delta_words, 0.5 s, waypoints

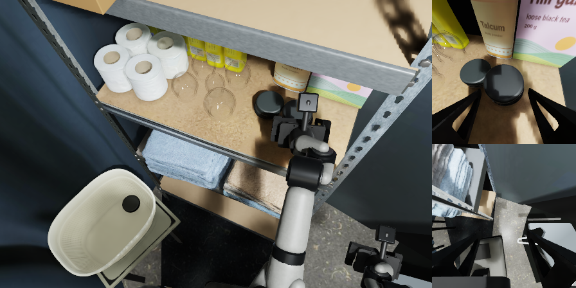R 378 961 137, 15 83 54, 96 0 -28, 89. L 166 685 418, 11 54 83, 99 0 -14, 89. Base. Camera 743, -6 88 46, 100 7 0

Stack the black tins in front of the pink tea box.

R right 0 tipaway 0 close 1 L right 4 down 43 away 20 tipaway 0 open 1
